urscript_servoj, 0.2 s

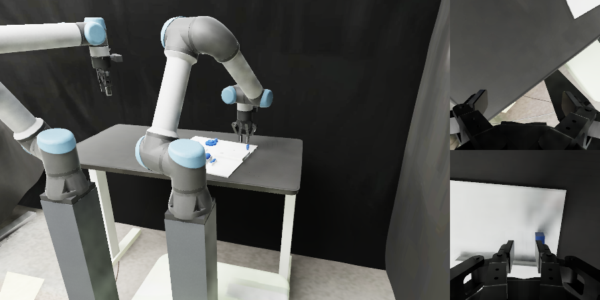R joints -201 -66 107 -130 -90 -15, 578 -330 62, -1 0 -100, -11 -99 0, 25. L joints -204 -118 115 -88 -89 18, 330 253 326, 2 1 -100, -67 -74 -3, 85. Camera -807 -576 585, 90 22 -38, 24 -97 -1
servoj([-3.5105, -1.1482, 1.8605, -2.2728, -1.5714, -0.2603]) # right
rq_move(179) # right
servoj([-3.5625, -2.0511, 2.0059, -1.5426, -1.5508, 0.3095]) # left
rq_move(0) # left

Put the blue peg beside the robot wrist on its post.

servoj([-3.5266, -1.1544, 1.8629, -2.2769, -1.5689, -0.2849]) # right
